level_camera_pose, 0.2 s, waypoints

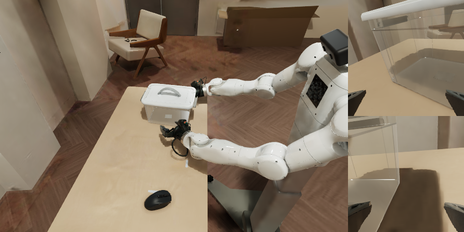R 36 771 1125, -96 28 -5, -2 11 99, 85. L -25 759 839, -55 21 81, 84 17 52, 85. Camera 835, 0 64 77, 100 0 0
R509693531404528495498511599085 L494690460445521581584517552085

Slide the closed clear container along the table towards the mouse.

R505693521404528490493511599085 L494690459445521581583517552085
